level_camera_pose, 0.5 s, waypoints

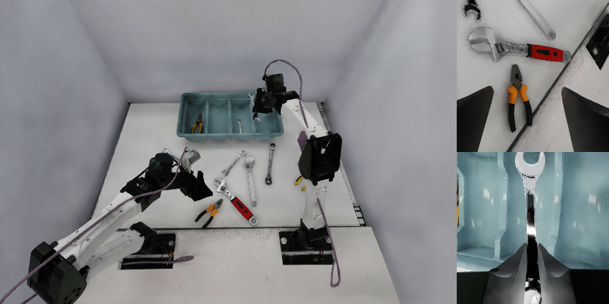R 133 680 657, -29 68 67, 95 31 10, 14. L -84 707 280, 80 52 31, 58 -51 -63, 85. Camera 852, 1 85 53, 100 -1 0
R533670414471568567595531510014 L479677320580552531558449437085

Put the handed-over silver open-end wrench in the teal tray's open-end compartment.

R546679423492575566600503509000 L479685314562572532566475429085
